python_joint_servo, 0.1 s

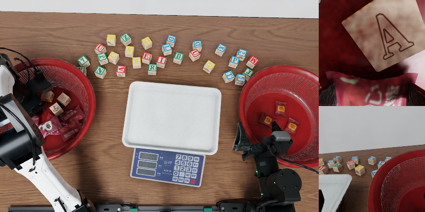R joints 3 0 2 -6 -1 6, 240 -237 186, 100 6 -7, 5 -99 -9, 100. L joints 30 128 95 -58 -1 71, 354 468 20, -3 0 -100, -64 -77 2, 67. Camera 27 70 913, 35 -4 -94, -1 -100 4
right.servo_j([0.050, 0.005, 0.027, -0.099, -0.025, 0.097])
right.gripper.move(0.100)
left.servo_j([0.531, 2.235, 1.659, -1.018, -0.016, 1.236])
left.gripper.move(0.067)

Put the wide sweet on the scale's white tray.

left.servo_j([0.531, 2.175, 1.677, -1.023, -0.003, 1.236])
left.gripper.move(0.065)
